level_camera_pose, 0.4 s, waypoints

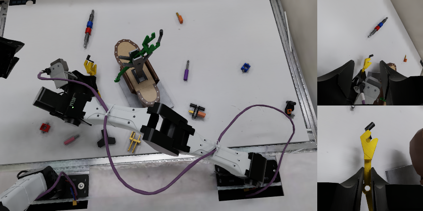R -244 743 365, 0 36 93, 87 -46 18, 12. L -396 552 353, -14 58 81, 55 -63 55, 47. Camera 804, -1 94 33, 100 1 0
R439686341500536593587454518012 L401638338486558581555437555047

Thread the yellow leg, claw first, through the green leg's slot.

R439686341500535594586452518000
